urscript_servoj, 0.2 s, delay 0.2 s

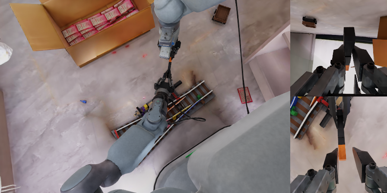R joints 34 73 -109 81 30 -2 -52, 430 -112 217, -18 0 -98, 71 69 -13, 23. L joints 35 -55 62 -88 131 15 20, 391 -91 158, 60 -70 -38, 72 68 -14, 12. Camera 151 199 1089, 21 -14 -97, -55 -84 0
servoj([0.5941, 1.2696, -1.9032, 1.4061, 0.5159, -0.0373, -0.9138]) # right
rq_move(197) # right
servoj([0.6119, -0.9650, 1.0763, -1.5298, 2.2934, 0.2609, 0.3427]) # left
rq_move(225) # left

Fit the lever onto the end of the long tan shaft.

servoj([0.5578, 1.2703, -1.9120, 1.3984, 0.5101, -0.0448, -0.8892]) # right
rq_move(255) # left
